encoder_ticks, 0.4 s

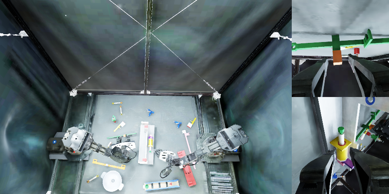R joints 24 2 45 -80 37 8, -37 -75 86, 34 67 -66, -2 71 70, 21. L joints -17 19 28 45 72 35, 62 145 52, 73 7 -68, -17 98 -7, 32. Camera -219 19 1244, 45 -2 -89, 1 -100 2
2320,2068,2555,1140,2469,2134,21,1856,2266,2372,2562,2866,2443,32

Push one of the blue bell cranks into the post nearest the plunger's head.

2320,2068,2555,1140,2469,2134,21,1935,2155,2406,2447,2743,2591,32
